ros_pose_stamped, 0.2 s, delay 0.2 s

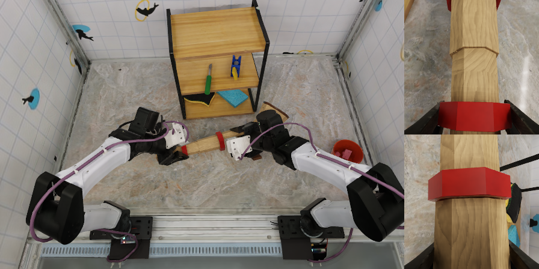R 275 -73 121, 47 63 -62, 69 17 70, 54. L 230 100 119, 17 -68 -72, -97 -25 1, 52. Camera -179 5 951, 49 3 -87, 0 -100 -4
right_pose: {position: {x: 0.2752, y: -0.0729, z: 0.1212}, orientation: {x: 0.474, y: 0.764, z: 0.436, w: 0.037}}
right_gripper: {position: 0.0536}
left_pose: {position: {x: 0.2299, y: 0.0996, z: 0.1194}, orientation: {x: 0.733, y: -0.567, z: 0.294, w: 0.233}}
left_gripper: {position: 0.0519}

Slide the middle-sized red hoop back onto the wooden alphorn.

right_pose: {position: {x: 0.2771, y: -0.0735, z: 0.1216}, orientation: {x: 0.475, y: 0.763, z: 0.437, w: 0.043}}
right_gripper: {position: 0.0407}
left_pose: {position: {x: 0.2332, y: 0.0848, z: 0.1194}, orientation: {x: 0.731, y: -0.551, z: 0.315, w: 0.249}}
left_gripper: {position: 0.0484}
